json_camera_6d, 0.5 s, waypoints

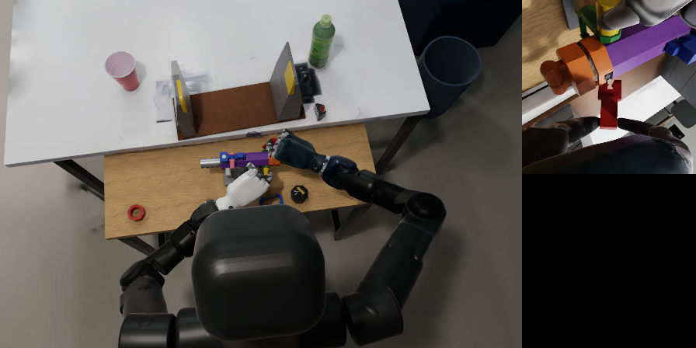R 37 -92 1208, -47 -33 82, -84 -10 -53, 14, tips -19 99 156, -25 138 169, -25 101 110, -42 106 103, -57 111 98. L 17 -4 1225, 42 -52 74, 76 -23 -60, 15, tips 7 96 164, 3 129 176, 26 102 112, 42 102 104, 58 110 101. Camera 1219, -1 -33 -95
{"right": {"position": [0.037, -0.092, 1.208], "rotation": [-0.257, 0.938, 0.233, -0.845, -0.101, -0.526], "gripper": 0.014, "thumb": [-0.019, 0.099, 0.156], "index": [-0.025, 0.138, 0.169], "middle": [-0.025, 0.101, 0.110], "ring": [-0.042, 0.106, 0.103], "little": [-0.057, 0.111, 0.098]}, "left": {"position": [0.017, -0.004, 1.225], "rotation": [-0.487, -0.819, -0.302, 0.764, -0.232, -0.603], "gripper": 0.015, "thumb": [0.007, 0.096, 0.164], "index": [0.003, 0.129, 0.176], "middle": [0.026, 0.102, 0.112], "ring": [0.042, 0.102, 0.104], "little": [0.058, 0.110, 0.101]}}

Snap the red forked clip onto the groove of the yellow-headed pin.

{"right": {"position": [0.036, -0.090, 1.213], "rotation": [-0.257, 0.939, 0.230, -0.848, -0.105, -0.520], "gripper": 0.000, "thumb": [-0.019, 0.098, 0.156], "index": [-0.025, 0.138, 0.169], "middle": [-0.025, 0.101, 0.110], "ring": [-0.042, 0.106, 0.103], "little": [-0.057, 0.111, 0.098]}, "left": {"position": [0.017, -0.004, 1.225], "rotation": [-0.489, -0.818, -0.304, 0.766, -0.235, -0.598], "gripper": 0.000, "thumb": [0.007, 0.096, 0.164], "index": [0.003, 0.128, 0.176], "middle": [0.026, 0.102, 0.112], "ring": [0.042, 0.102, 0.104], "little": [0.058, 0.110, 0.101]}}
